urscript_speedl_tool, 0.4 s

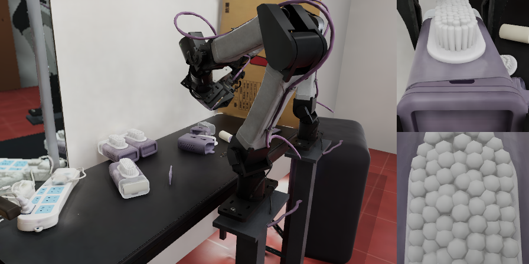R 31 275 1097, -60 42 -68, -76 -57 32, 72. L 18 234 999, 6 55 83, 74 54 -41, 69. Camera 447, 0 34 94, 100 0 0

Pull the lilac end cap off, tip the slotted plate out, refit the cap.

speedl(in_tool([0.000, 0.002, -0.001, 0.00, 0.00, 0.00]), a=5) # right
rq_move(107) # right
speedl(in_tool([-0.019, 0.014, 0.020, 0.14, 0.32, 0.00]), a=5) # left
rq_move(107) # left
